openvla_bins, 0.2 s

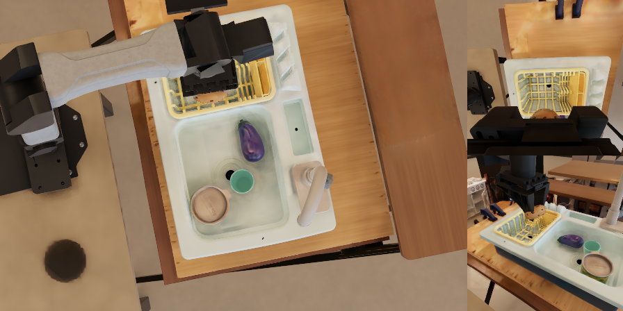R -39 -104 1371, -4 -2 100, 99 -16 3, 33. Camera 1468, 0 -8 -100

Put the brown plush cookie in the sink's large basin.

130 148 130 125 128 128 75
